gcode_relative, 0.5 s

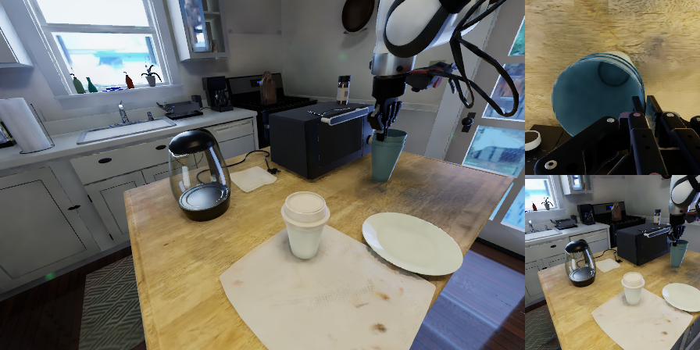R 616 -209 158, -1 -14 -99, 6 99 -15, 11. Camera 376 410 353, 71 -53 -46, -62 -78 -7

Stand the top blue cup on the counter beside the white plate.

G91 G1 X-0.8 Y0.6 Z2.0 A0.0 B0.0 C0.0 S0.0
